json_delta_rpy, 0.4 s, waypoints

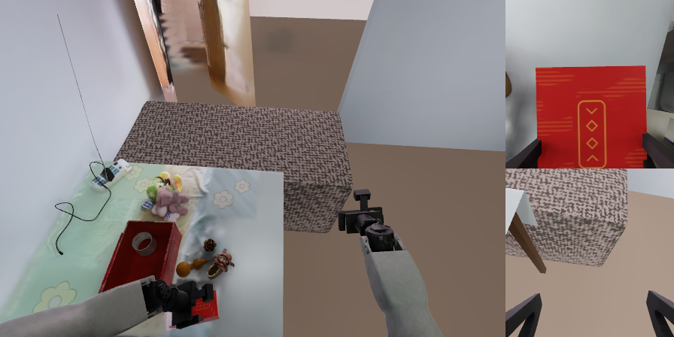R 584 -286 234, 76 -7 -65, 2 -99 14, 89. L 315 233 101, 3 -41 -91, -98 -21 6, 70. Base. Camera 159 62 995, 63 0 -78, 1 -100 0

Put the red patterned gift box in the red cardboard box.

{"right": {"position": {"x": 0.2, "y": -0.5, "z": -0.1}, "rotation": {"roll": -0.1, "pitch": 0.0, "yaw": 0.0}}, "left": {"position": {"x": 9.9, "y": 10.1, "z": 90.0}, "rotation": {"roll": -1.8, "pitch": 5.4, "yaw": -4.5}, "grip": 0.75}, "base": {"forward": -0.1, "left": 0.0, "turn_left": 0.0}}
